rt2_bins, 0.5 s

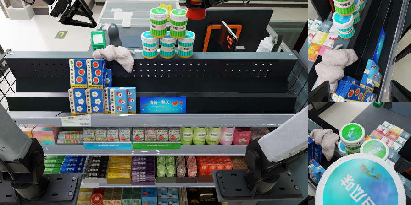R 319 -130 353, 60 51 -62, 62 -78 -3, 50. L 306 143 318, 24 -68 -69, -95 -32 -2, 64. Camera -244 -3 551, 71 -3 -70, -3 -100 1

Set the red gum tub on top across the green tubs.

0 128 128 128 128 127 129 155 128 128 128 128 128 128 87
